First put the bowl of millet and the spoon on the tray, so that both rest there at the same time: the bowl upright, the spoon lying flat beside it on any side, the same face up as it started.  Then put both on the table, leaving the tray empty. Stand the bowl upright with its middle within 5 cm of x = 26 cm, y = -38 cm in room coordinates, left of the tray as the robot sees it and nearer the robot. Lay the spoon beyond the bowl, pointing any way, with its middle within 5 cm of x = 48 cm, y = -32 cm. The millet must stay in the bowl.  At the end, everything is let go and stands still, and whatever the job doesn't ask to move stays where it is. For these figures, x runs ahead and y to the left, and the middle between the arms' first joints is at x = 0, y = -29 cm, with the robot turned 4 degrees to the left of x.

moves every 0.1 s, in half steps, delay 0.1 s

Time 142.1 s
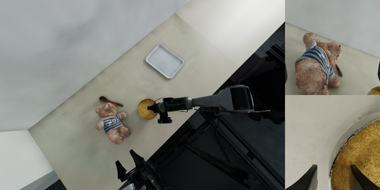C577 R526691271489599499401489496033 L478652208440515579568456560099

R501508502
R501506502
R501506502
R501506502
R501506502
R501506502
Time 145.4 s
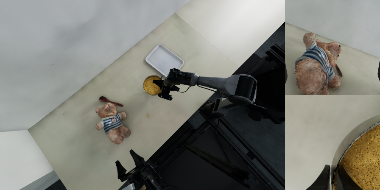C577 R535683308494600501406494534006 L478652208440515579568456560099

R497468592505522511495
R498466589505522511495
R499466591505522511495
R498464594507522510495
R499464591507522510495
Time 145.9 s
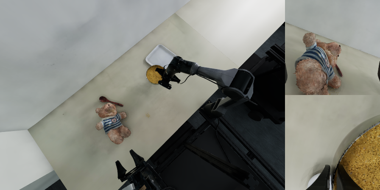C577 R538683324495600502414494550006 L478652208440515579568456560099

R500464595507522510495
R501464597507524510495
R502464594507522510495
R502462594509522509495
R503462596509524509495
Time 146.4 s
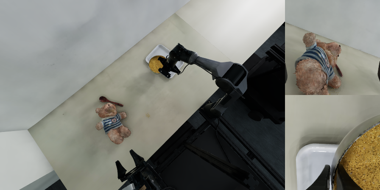C577 R542684341495600503422495563006 L478652208440515579568456560099

R504460593509522509495
R506462597509522509495
R507462599509522509495
R507462594511522508495
R508470591511520508495
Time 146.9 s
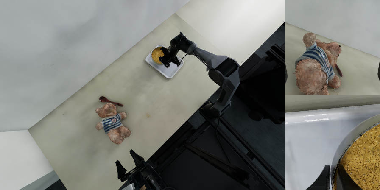C577 R545686358496600503433495574006 L478652208440515579568456560099

R505476586511518508495
R504476575511514508495
R500482557511512508495
R497484541511508508495
R492482530511506508495
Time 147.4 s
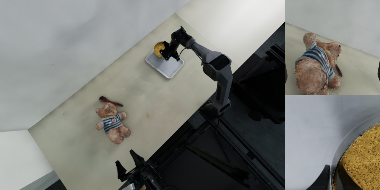C577 R548690368497600503440495580006 L478652208440515579568456560099

R492484526512504507495
R493490523511502508495
R495492518510502506495
R496490515510502506495
R499494512507502506495
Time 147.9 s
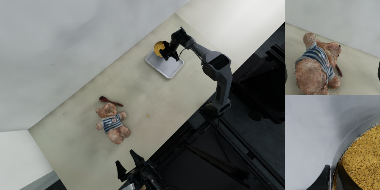C577 R547691369495600506441493581006 L478652208440515579568456560099

R501498511507502506495
R502502508506502504495
R502502508506502504495
R500500509
R501500511
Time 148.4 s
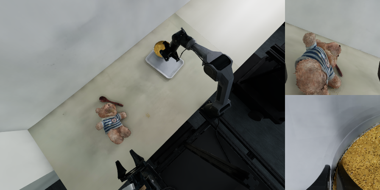C577 R547691369494600507441490581006 L478652208440515579568456560099

R501500511
R501500511
R500500509
R501500511
R500500509
R500500509
R503496505504500503528
R505492502504500503528
R506490499503500501519
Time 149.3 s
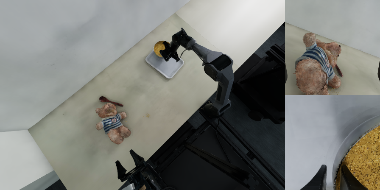C577 R547692369493599508442490581030 L478652208440515579568456560099

R506486499
R506470499
R506454499
R493432486502506504500
R479414474503510507500
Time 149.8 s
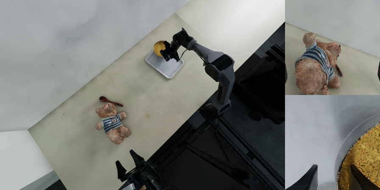C577 R548689369493599509443488581032 L478652208440515579568456560099

R459424455504514509500
R445444440503514512500
R437464428503516512500
R457478445501512506500
R455482451502514510500
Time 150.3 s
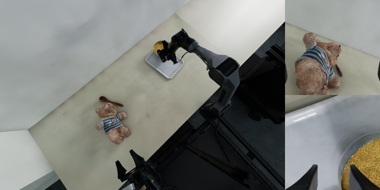C577 R538681358488599512452484586032 L478652208440515579568456560099

R451482448503514512500
R443484440502518514500
R455484455503512512500
R454484453502514514500
R449484449502516514500
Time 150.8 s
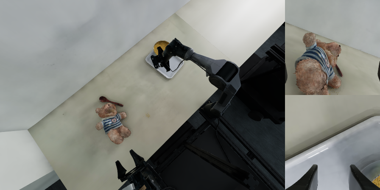C577 R529681348483598513462481591032 L478652208440515579568456560099

R441484441501520517500
R454482453502514514500
R454482453501514515500
R450482450499514516500
R442484443498518519500
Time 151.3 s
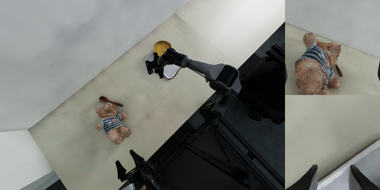C577 R519682337477596515476479595032 L478652208440515579568456560099

R454482453501514515500
R453482451499514516500
R448482447497514517500
R441484441494518520500
R455484455496514515500
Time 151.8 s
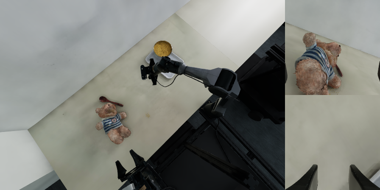C577 R509682326469594515490481598032 L478652208440515579568456560099

R454486453494514516500
R448488447492514517500
R440490442491516518500
R452494454493512514500
R449492453492512515500
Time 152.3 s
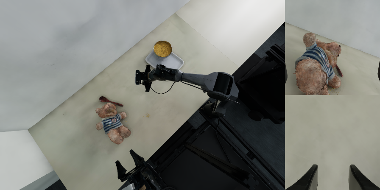C577 R499683315461591514502486599032 L478652208440515579568456560099

R442488448491512518500
R433488443487516519500
R447486454490510516500
R447488452490510516500
R441490444488512517500
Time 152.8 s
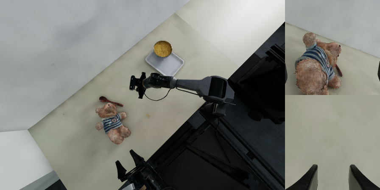C577 R490684305455589511512493599032 L478652208440515579568456560099

R432492439483516519500
R446490450487510515500
R446492450486508513500
R441496446484510514500
R438498443483512515500
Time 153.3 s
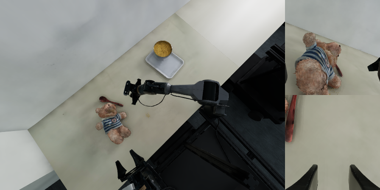C577 R480686295449586507521505598032 L478652208440515579568456560099

R450496450488508512500
R455496457490506511500
R461496463492504511500
R463494469492504511500
R467492471494504510500
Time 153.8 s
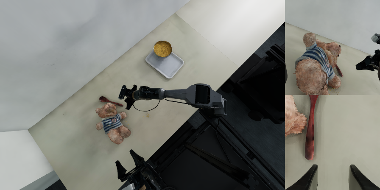C577 R473690287445584504527513596032 L478652208440515579568456560099

R470490474494502507500
R475488481496502506500
R479488483496500506500
R482488484496500506500
R479488483496500506500
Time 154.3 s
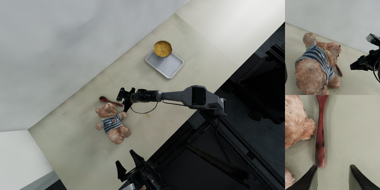C577 R469692284444583502528517594032 L478652208440515579568456560099

R478488482497500508500
R479486483497500508500
R482484486498500505500
R487482491
R489480492
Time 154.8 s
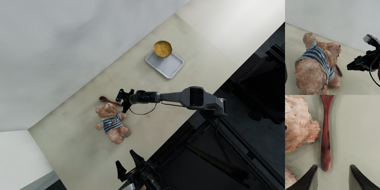C577 R467693282443582501529519594032 L478652208440515579568456560099

R492482493
R493482494
R493482494
R493484494
R493484494
R493484494
R493484494
R495484494
R497486495
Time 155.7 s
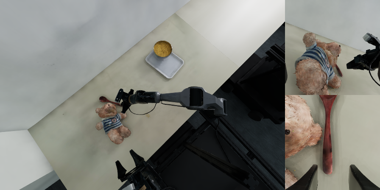C577 R466692281442581501529520594032 L478652208440515579568456560099

R500492496
R501492497
R501492497
R501492497
R501494497
R501492497
R501492497
R501492497
R501492497
R501492497
R499494498
R499494498
R500494500
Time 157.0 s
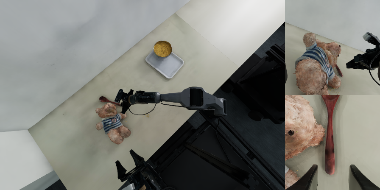C577 R466691281442581501529519594032 L478652208440515579568456560099

R500496500
hold
R496500500
R491504500
R490506498
R490514498
R492520497
R492518497
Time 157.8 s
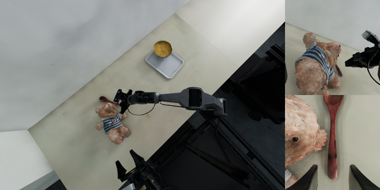C577 R464691280441581501528520594032 L478652208440515579568456560099

R490518498
R490518498
R491518500
R491518500
R491520500
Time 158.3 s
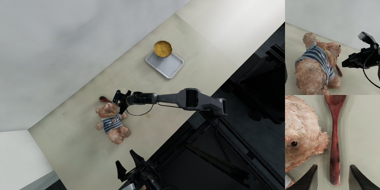C577 R462694280441581500529521594032 L478652208440515579568456560099

R494518501
R494520501
R494522501
R494520501
R496522502502498499500
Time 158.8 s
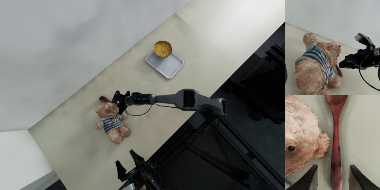C577 R460697279441581500529521594032 L478652208440515579568456560099

R498522501
R498520501
R496520502
R496520500
R496518500
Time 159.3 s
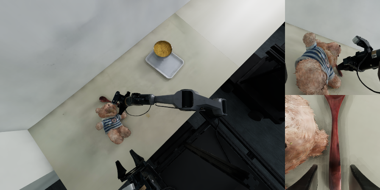C577 R460700279442582500529520594032 L478652208440515579568456560099

R496518500
R496518502
R498520501
R498522501
R500522500
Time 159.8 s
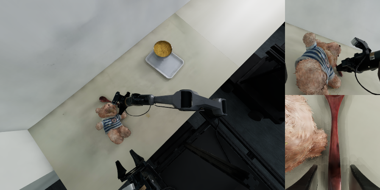C577 R460701279442581500529520594032 L478652208440515579568456560099

R500524500
R503524501
R503526501
R501524502
R501524502
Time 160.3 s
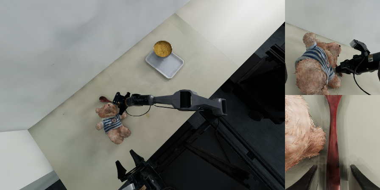C577 R460704279442581500529520594032 L478652208440515579568456560099

R501524502
R500524500
R503528501
R504532500
R506532499
